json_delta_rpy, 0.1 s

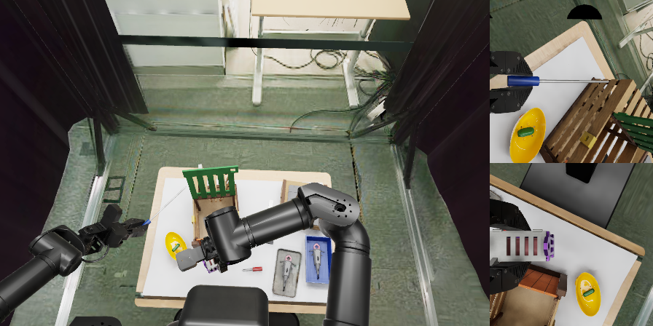R 265 56 220, -4 8 -100, 90 44 0, 45. L 393 359 133, 45 -36 -82, -62 -78 1, 17. Camera 65 -44 1292, 47 2 -88, 4 -100 0

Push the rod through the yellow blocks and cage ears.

{"right": {"position": {"x": 11.2, "y": 1.8, "z": 4.5}, "rotation": {"roll": 0.0, "pitch": 0.2, "yaw": -1.5}, "grip": 0.00}, "left": {"position": {"x": 0.3, "y": 3.9, "z": 1.5}, "rotation": {"roll": 0.0, "pitch": -0.5, "yaw": -2.0}, "grip": 0.00}}
